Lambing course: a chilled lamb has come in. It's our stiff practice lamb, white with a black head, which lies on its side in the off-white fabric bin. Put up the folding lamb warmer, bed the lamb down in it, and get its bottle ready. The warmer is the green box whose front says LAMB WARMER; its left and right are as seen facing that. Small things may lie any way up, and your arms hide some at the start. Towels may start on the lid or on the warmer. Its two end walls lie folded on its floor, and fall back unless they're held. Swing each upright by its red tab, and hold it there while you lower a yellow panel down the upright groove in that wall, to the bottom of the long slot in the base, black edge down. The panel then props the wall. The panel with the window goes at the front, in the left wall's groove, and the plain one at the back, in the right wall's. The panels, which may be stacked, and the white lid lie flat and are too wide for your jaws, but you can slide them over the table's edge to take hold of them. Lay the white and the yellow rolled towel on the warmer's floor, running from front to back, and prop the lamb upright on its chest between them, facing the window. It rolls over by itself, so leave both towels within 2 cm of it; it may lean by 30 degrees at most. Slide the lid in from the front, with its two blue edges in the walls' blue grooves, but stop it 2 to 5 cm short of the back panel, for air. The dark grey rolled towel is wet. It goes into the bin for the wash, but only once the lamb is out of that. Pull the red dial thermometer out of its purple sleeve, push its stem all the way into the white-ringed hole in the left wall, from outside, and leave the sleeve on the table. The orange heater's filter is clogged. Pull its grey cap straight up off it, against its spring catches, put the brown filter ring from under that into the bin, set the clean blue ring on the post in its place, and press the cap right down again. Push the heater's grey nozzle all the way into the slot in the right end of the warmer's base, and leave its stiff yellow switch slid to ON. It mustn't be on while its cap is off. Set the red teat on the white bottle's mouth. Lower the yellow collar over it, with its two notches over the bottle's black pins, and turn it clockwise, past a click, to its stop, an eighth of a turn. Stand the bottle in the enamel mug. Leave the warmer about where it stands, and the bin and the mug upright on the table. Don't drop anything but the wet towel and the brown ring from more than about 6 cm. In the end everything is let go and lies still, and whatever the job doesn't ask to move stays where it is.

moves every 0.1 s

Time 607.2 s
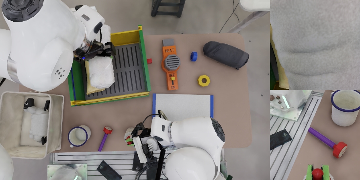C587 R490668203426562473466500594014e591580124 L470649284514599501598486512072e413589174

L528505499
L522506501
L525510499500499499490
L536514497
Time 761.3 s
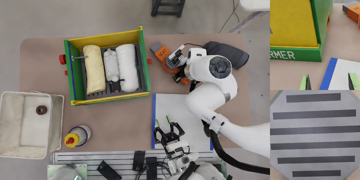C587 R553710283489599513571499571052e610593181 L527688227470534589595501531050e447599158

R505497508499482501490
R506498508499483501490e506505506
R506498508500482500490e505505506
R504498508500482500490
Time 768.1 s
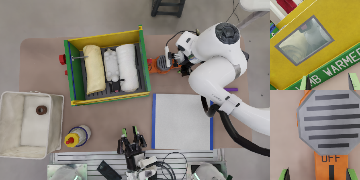C587 R549696288486599496488502599072e615600189 L489686215484511598584553508050e427583144

R507496471499503497500 L482499488502505509500
R506503468498503497500 L485498486502505510500
R507507464498503497500 L482498483503506511500
R507504465498504496500e486479471 L484498481503506511500
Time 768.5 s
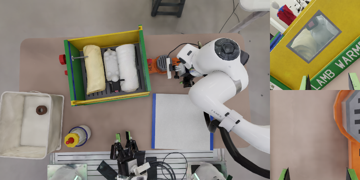C587 R553697274490599493492506600072e613592179 L482686209490506599575566503050e424581140

R508504465498504496500e482480470 L487500479502505511500
R506504465498504496500 L488500479502505511500
R507505466498504497505 L489500476502505511500
R507505466498503497505 L489500475503505511500
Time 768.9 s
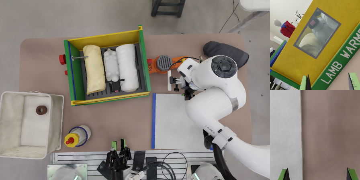C587 R556699260496599490498510600075e606585168 L478687200498502600563577500050e421580136

R507504466498503496500 L491500474503505510500
R506512470499503496500 L491501471503505512500
R504521477499502498500 L490503467502506514500
R502520486 L493501474502504510500
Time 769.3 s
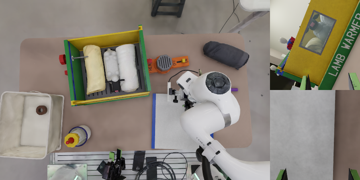C587 R558705248500599488502512599077e599582159 L475688188507499600549587497050e421580132

R501518496 L495503475502505510500
R499518502 L495506473503505513500
R499517501 L496506476502505509500
R501511502 L499507476503505510500
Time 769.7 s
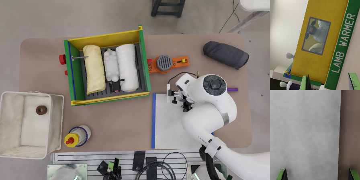C587 R558712247499599488502512599077e604584165 L474690177515498599534594497050e424581130

R500503502 L503511476502505514500
R498502501 L502509480502504509500
R499504501 L504509483502503508500
R500504501 L507512486502503510500
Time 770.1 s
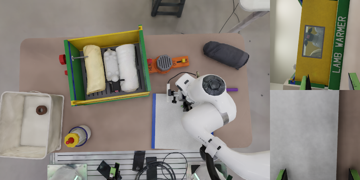C587 R558713248499599488502512599077e604584165 L475694170521499598519598497050e430584130

R500505500 L509516481502505510500
R500505500 L507511485503504508500
R500505499 L507508491502503506500
R500505499 L507506493501502505500e509505496
